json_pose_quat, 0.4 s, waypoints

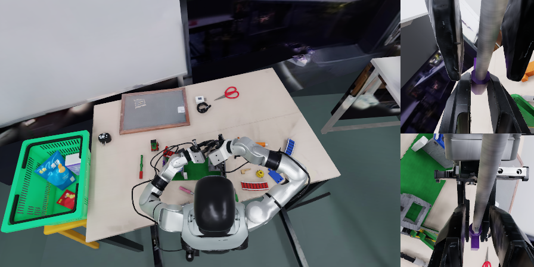R 284 9 243, 33 67 -66, 61 39 69, 24. L 320 -3 217, 45 -89 7, -62 -37 -69, 14. Camera -153 31 1095, 51 2 -86, -1 -100 -2
{"right": {"position": [0.284, 0.009, 0.243], "rotation": [0.013, 0.371, 0.833, 0.410], "gripper": 0.024}, "left": {"position": [0.320, -0.003, 0.217], "rotation": [0.121, 0.406, -0.548, 0.722], "gripper": 0.014}}

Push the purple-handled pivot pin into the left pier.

{"right": {"position": [0.284, 0.009, 0.242], "rotation": [0.012, 0.374, 0.832, 0.410], "gripper": 0.000}, "left": {"position": [0.320, -0.003, 0.216], "rotation": [0.121, 0.404, -0.548, 0.722], "gripper": 0.000}}
